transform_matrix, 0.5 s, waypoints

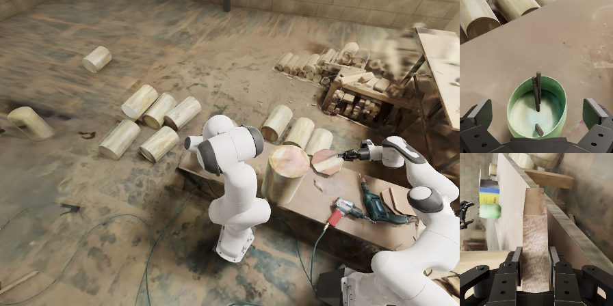R 684 -105 77, -28 89 -35, 22 -30 -93, 23. L 394 556 137, 57 -42 -70, -59 -81 1, 85. Camera -280 228 1181, 52 24 -82, 41 -91 -1
right matrix: 0.936 0.219 -0.276 0.684 0.334 -0.300 0.894 -0.105 0.113 -0.928 -0.354 0.077; gripper: 0.023
left matrix: 0.572 -0.588 0.572 0.394 -0.410 -0.809 -0.421 0.556 0.711 0.006 -0.704 0.137; gripper: 0.085

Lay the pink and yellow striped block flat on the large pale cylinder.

right matrix: 0.999 0.045 -0.014 0.615 0.019 -0.098 0.995 -0.068 0.044 -0.994 -0.099 0.249; gripper: 0.000
left matrix: 0.572 -0.588 0.572 0.394 -0.410 -0.809 -0.421 0.556 0.710 0.006 -0.704 0.137
